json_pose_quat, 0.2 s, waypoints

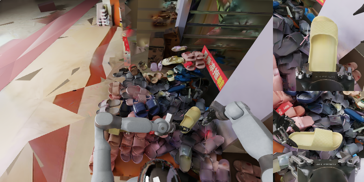R 468 -383 472, 45 12 -89, 75 -58 30, 102. L 452 -296 350, 32 -76 -56, -64 -61 46, 76. Camera -59 70 1263, 69 2 -72, 5 -100 1
{"right": {"position": [0.468, -0.383, 0.472], "rotation": [0.050, 0.859, 0.453, 0.233], "gripper": 0.102}, "left": {"position": [0.452, -0.296, 0.350], "rotation": [0.360, 0.846, -0.253, 0.300], "gripper": 0.076}}

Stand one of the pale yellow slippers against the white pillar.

{"right": {"position": [0.503, -0.360, 0.427], "rotation": [0.048, 0.860, 0.452, 0.231]}, "left": {"position": [0.452, -0.296, 0.351], "rotation": [0.360, 0.847, -0.252, 0.299], "gripper": 0.037}}
